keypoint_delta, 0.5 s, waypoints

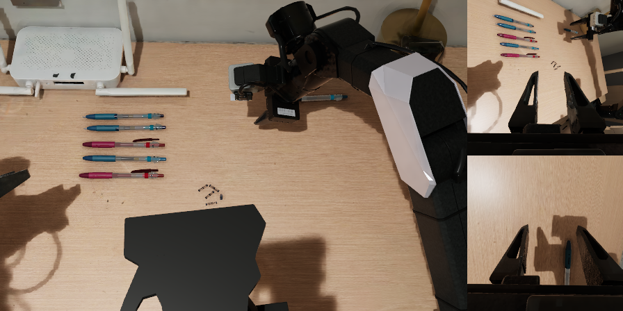R 65 783 485, -43 89 15, -5 -19 98, 54. L -264 634 279, 57 47 68, 74 -65 -16, 30. Camera 851, 2 90 44, 100 -3 0

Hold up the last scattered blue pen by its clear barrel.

R594506554518508491516509501 L500500500503497499497503501
